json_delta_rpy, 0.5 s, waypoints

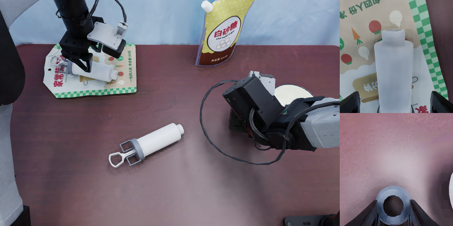R 283 -177 26, 63 -13 -76, -18 -98 2, 31. L 421 207 84, -2 -4 -100, -96 28 1, 66. Camera -27 47 584, 49 -5 -87, -5 -100 3

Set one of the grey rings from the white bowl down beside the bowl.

{"right": {"position": {"x": 1.9, "y": 1.8, "z": 0.0}, "rotation": {"roll": 0.8, "pitch": 0.0, "yaw": -0.8}, "grip": 0.19}, "left": {"position": {"x": -0.1, "y": 0.0, "z": -0.3}, "rotation": {"roll": -0.1, "pitch": 0.2, "yaw": 0.2}, "grip": 0.66}}
